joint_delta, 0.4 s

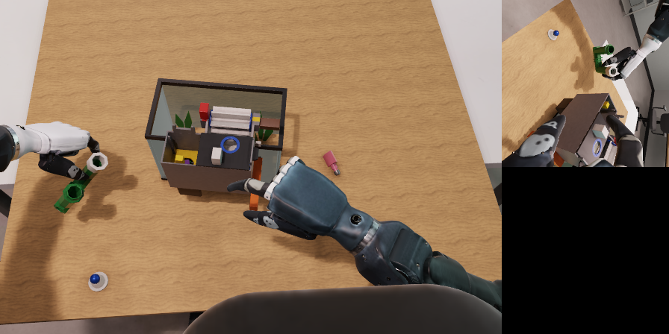R joints -40 -27 35 -40 -31 26 24, 363 37 282, 29 76 -58, 47 42 78, 42, tips 11 89 175, 12 146 182, -3 97 122, -22 100 124, -41 101 123. L joints -91 61 -119 25 -26 -23 -16, 495 299 139, -20 -19 -96, 88 -48 -9, 23, tips -10 97 174, -10 140 186, 4 98 123, 23 100 124, 41 103 123. Camera 109 34 886, 45 -2 -89, -5 -100 0

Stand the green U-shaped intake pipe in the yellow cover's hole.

R504567493511457485522498t500500500l500500500 L638551733509439467363477i500500500l500500500
